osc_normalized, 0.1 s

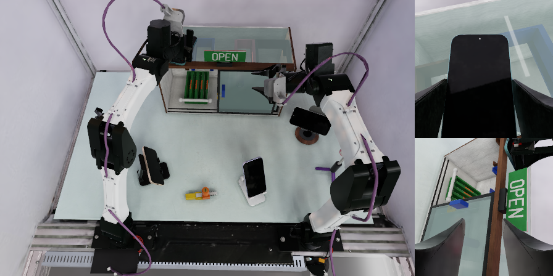R 392 -116 340, 22 93 -28, 59 10 80, 41. L 593 120 298, 91 -27 -31, -28 -96 1, 71. Camera -169 6 955, 51 2 -86, 2 -100 -2

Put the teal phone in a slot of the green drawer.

[0.027, 0.038, -0.025, 0.010, -0.032, 0.029, 0.07, -0.050, 0.018, 0.006, -0.010, 0.046, 0.002, 0.29]
